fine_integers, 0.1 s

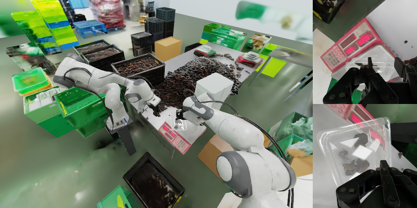R 343 90 192, -34 38 -86, -55 66 51, 0. L 234 196 243, 30 -23 -93, 58 81 -1, 47. Camera -131 -254 994, 40 54 -74, 80 -60 0
34257,9036,19220,9726,-26796,-7239,0,23375,19649,24285,8482,26350,-1745,4675

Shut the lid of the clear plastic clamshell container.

34499,9539,18090,9726,-27021,-7301,41,23356,19608,24219,8499,26352,-1724,4653
